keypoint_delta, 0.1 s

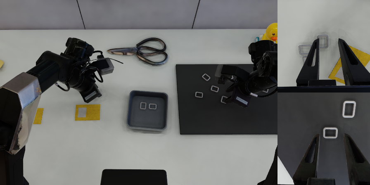R 280 808 369, -32 94 11, 36 1 93, 36. L -138 822 393, 33 93 16, 45 -1 -89, 30. Camera 855, 0 91 42, 100 0 0

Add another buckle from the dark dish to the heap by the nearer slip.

R500500500498500496502500504 L555474491504497475521496495
